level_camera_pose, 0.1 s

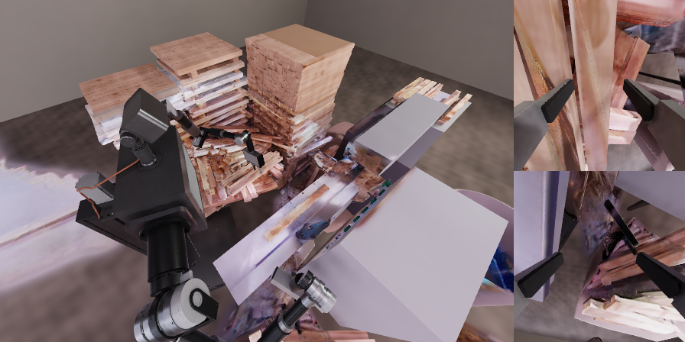R 112 875 60, -6 100 -2, 86 5 -50, 82. L 3 1010 760, 22 96 -18, 65 -29 -71, 55. Camera 930, 0 80 60, 100 0 0
R528719265494600498586505450082 L501752440522596482565471429055

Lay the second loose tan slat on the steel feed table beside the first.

L500753440521596481565472429056
